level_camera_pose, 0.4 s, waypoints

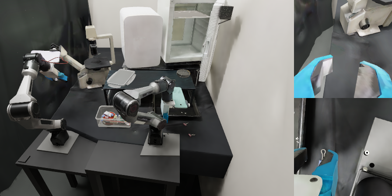R 111 747 830, 9 97 21, 15 19 -97, 37. L -531 583 1002, 0 69 72, 100 -3 3, 40. Camera 786, 1 58 81, 100 -1 0
R528687458509597521515519403037 L367646501500569572600497503040

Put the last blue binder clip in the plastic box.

R520693456489599506512507401038 L367646501500569572600497503041
